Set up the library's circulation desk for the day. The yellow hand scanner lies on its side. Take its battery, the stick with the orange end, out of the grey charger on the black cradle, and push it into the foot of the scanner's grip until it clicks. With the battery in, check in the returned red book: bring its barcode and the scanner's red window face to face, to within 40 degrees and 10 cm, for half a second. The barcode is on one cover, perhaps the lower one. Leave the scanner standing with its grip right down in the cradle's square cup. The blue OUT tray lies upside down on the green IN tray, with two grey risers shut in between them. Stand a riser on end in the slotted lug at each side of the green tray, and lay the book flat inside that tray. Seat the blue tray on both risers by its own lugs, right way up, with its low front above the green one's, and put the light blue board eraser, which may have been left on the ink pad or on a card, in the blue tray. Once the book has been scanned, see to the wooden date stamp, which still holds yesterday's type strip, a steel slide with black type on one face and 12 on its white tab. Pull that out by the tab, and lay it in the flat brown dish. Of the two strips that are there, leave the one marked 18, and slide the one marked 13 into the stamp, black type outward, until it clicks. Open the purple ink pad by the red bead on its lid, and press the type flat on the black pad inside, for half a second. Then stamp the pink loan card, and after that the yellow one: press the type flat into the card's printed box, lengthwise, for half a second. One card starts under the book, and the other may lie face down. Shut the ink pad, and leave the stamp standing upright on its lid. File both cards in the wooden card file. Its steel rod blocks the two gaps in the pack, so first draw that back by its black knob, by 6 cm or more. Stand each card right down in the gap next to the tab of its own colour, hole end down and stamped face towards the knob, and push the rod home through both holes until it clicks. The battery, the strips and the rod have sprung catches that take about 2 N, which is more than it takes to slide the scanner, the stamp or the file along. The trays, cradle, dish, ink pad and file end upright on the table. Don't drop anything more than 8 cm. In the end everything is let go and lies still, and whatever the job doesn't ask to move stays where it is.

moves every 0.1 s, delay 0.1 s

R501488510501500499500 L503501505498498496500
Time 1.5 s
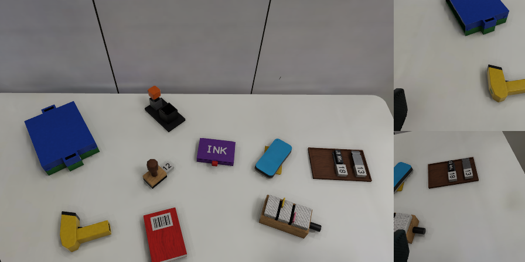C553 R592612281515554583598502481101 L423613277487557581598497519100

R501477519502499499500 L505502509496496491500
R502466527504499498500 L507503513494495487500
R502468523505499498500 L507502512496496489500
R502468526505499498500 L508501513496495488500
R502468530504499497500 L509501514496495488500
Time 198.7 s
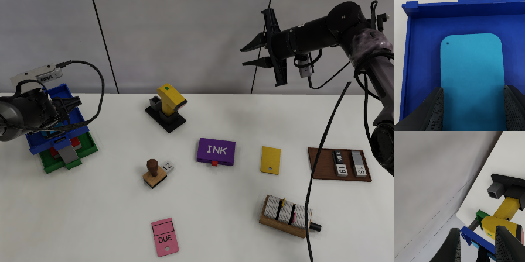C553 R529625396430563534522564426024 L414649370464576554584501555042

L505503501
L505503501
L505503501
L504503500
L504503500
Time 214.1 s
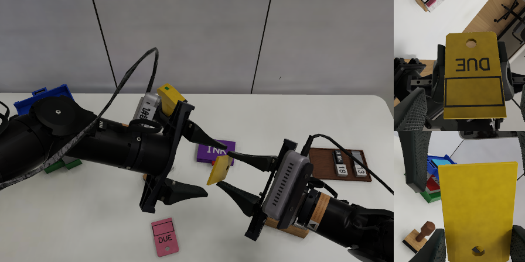C553 R512614315416507553536434566046 L509605311584553504537436568069

L505507504
L503506503
L502505503
L502504503
L502504503500499501470
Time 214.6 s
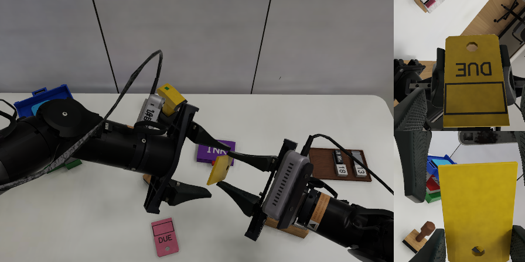C553 R512614315416507553536434566046 L511606311585553504537436568069

L502504503500498501470
L501503502500499501483
L501503501500499501495
L501502501500499501495
L501502501500499501495
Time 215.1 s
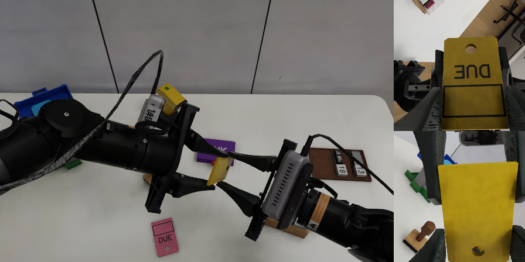C553 R512614315416507553536434566046 L511607312584553505536436568045

L500502501500499500505
hold
hold
hold
R500499500500500501519
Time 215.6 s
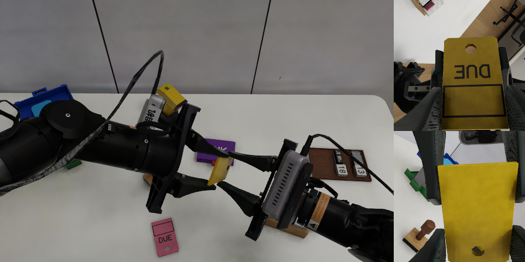C553 R512614316416508554536434566046 L511607312584554506536436568045

R500499500500500501519
R500499500500500500512
R501502501 L500496498
R501503501 L500495498
R501504501 L500496499
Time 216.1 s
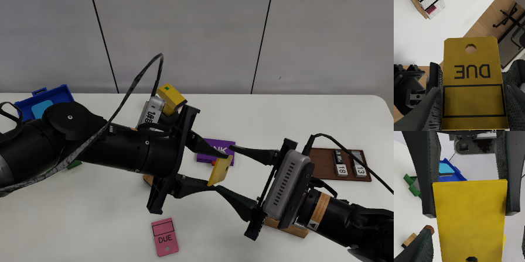C553 R512613315415506553537434566064 L511608312584554507536437569045

R501504501 L500497499
R515504495498501498500 L500497500
R529504488497501498500 L500497500
R536505483496501498500 L500497500
R533515493488502498500 L500497500
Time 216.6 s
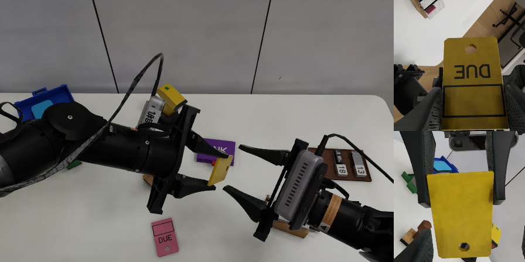C553 R517612314416506554538435565064 L511608312584554507535437569045

R528522505481504498500 L500498500
R527527515476507498500 L506498510508500501500
R528527519475509498500 L512499521516500502500
R531525521476511498500 L517503528522499504500
R533525521477512498500 L518510532524498506500
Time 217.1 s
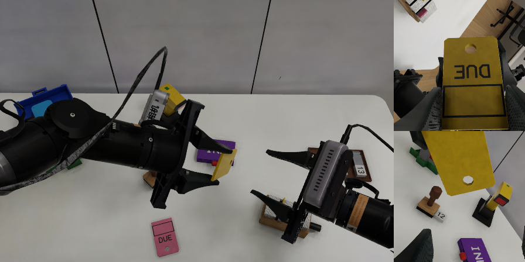C553 R529619317421522557542452577064 L513606315584553511537430562045

R536525520478514497500 L516516530523498508500
R537525519479515497500 L515519527523498509500
R528520514484511498500 L510515519516498507500
R529518513485512498473 L508518517515498509500
R533519513485513498473 L508522516516499510500
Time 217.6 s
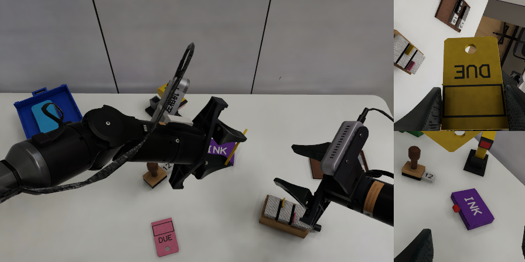C553 R542626325433539563555471578058 L519611324579555527543419540045

R529517511487512499485 L506520513514499509500
R532517510487513499500 L505523512514500511500
R536518510487514498500 L503527510514500512500
R532515509489513499500 L503526508512500511500
R520512506492508499500 L501530507514501513500
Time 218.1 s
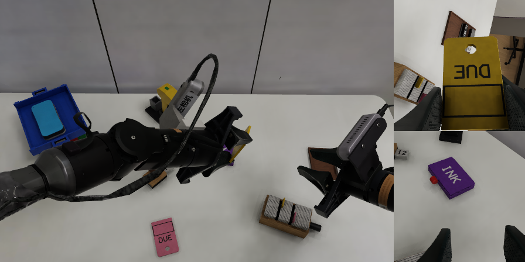C553 R554631329445551566568482571038 L522618328572558538552418525045

R509508502496504499500 L500533507515500515500
R505506501 L499537506516501517500
R504505501 L498537506516501518500
R503505501 L496536504517502519500
R503505501 L495535503517503520500
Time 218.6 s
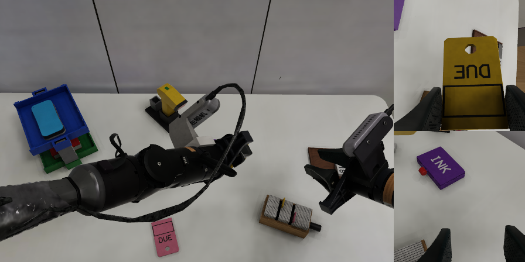C553 R557632330448553567571484568038 L523630330562562549567426509045

R503504501 L494534501516504520500
R502503500 L493534500515503520500
L491534499514503519500
L491534499514503520500
L490533498513504519500
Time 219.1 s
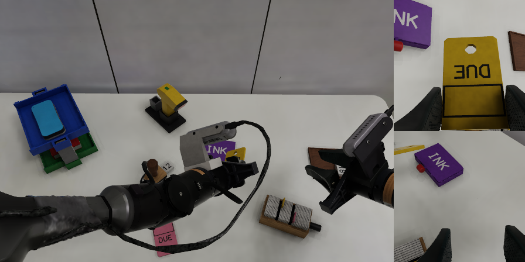C553 R558633330449554567572485568038 L521643329548565558583445492045

L490532497513505520500
L488532496512505520500
L488531496513505520500
L488530496512505520500
L488530495512506519500
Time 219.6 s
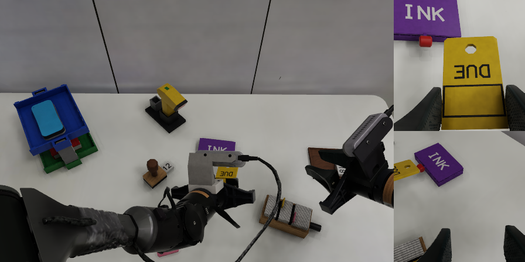C553 R558633330449554567572485568038 L518655328536567565593470479045

L489528495511506519500
L489526495510505517500
L491520496508505514500
L493517498506503510500
L494514499504502507500
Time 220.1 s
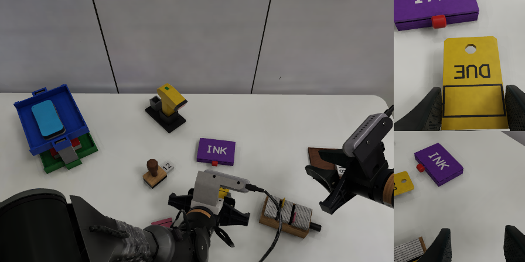C553 R558633330449554567572485568038 L514665326526566570595493471045

L496513499504502505500
L497512499504502504500
L498510499503502503500
L498510499502501502500
L498510499
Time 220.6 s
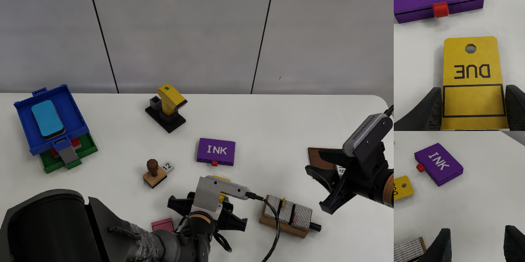C553 R558633330449554567572485568038 L513670326524566571595498469045

L498509499
L498506499
L498503499
L498502499
L498502499502501501500
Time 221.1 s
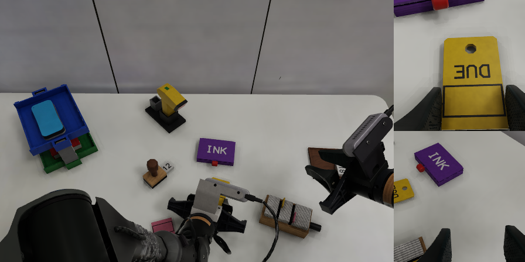C553 R558633330449554567572485568038 L513672326524566571595498469045

L498502499
L499502499
hold
hold
hold
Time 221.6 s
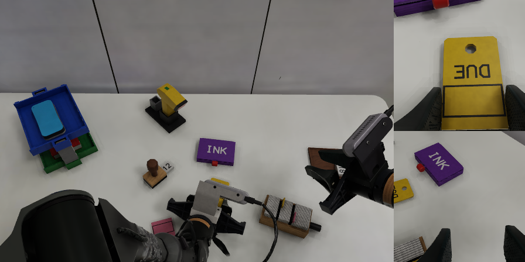C553 R558633330449554567572485568038 L513672326524565572595500469045

hold
hold
L500500500500500500517
L500500500500500500517
L500500500500500500510
hold
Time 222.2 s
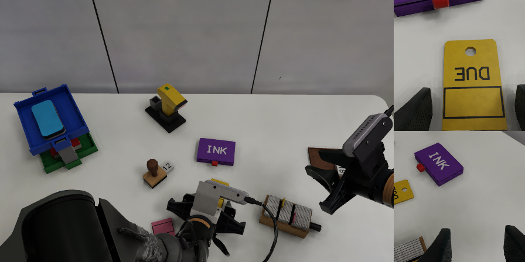C553 R558633330449555567572485568038 L513672326524565572595500469061

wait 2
L498485487500501498500
L497470474499501495500
L507459478497502487500
L517456490495501481500
L523458496493502478500
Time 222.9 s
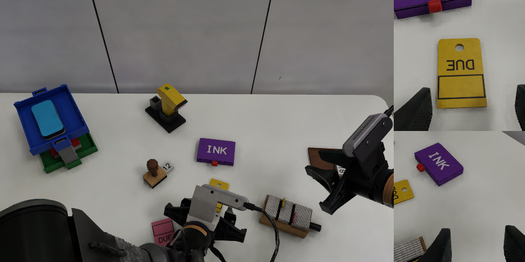C553 R558633330449555567572485568038 L514663319530563571594493466061

L525457497492504477500
L524454497491505477500
L524451496491506477500
L522448496489506478500
L520444495488507479500
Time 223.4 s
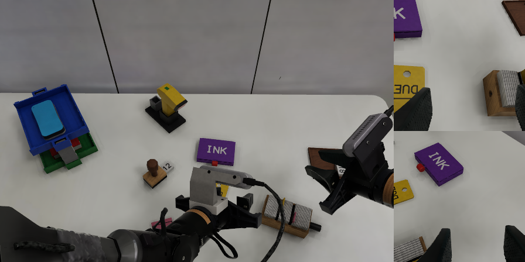C553 R558633330449555567572485568038 L523646317553558562585461464061

L509447498485506484500
L499451501483504489500
L482469510485499499500
L469485517487494507500
L470495517492494509500
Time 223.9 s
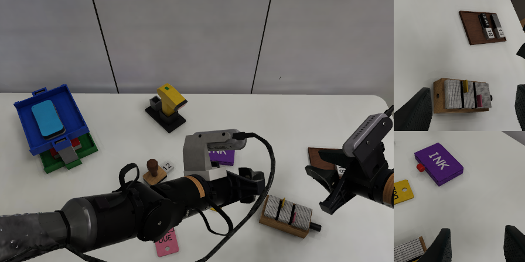C553 R558633330449555567572485568038 L524628318565559548575441471061

L468498520495491511500
L467497525499489512500
L466495528500488512500
L463496529501488512500
L461498528502488513500
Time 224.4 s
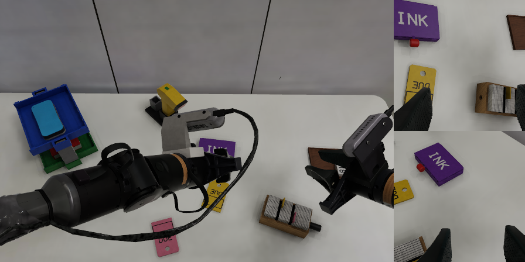C553 R558633330449555567572485568038 L511630326549572550586452485061

L463500526502489512500
L462505524502490513500
L461510522501491515500
L463514519500492515500
L463520515499493516482
